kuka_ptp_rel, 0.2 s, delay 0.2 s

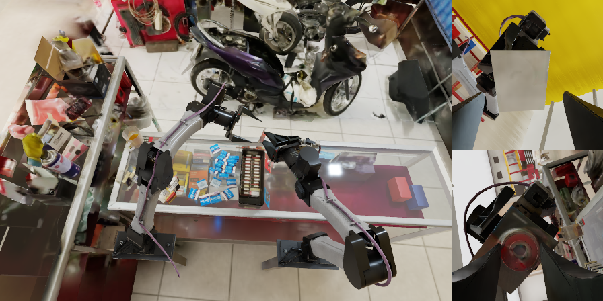R joints 18 70 34 28 -9 100, 360 -129 252, 88 45 -15, -22 10 -97, 40. L joints -28 128 117 -39 62 -96, 381 -76 264, -14 -92 -36, 74 -33 58, 81. Camera -104 10 1003, 47 1 -88, 5 -100 1

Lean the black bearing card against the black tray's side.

R: GRIP(0.0)
L: PTP_REL {A1 0.12, A2 0.00, A3 0.23, A4 -0.36, A5 0.06, A6 0.20}
L: GRIP(81.1)
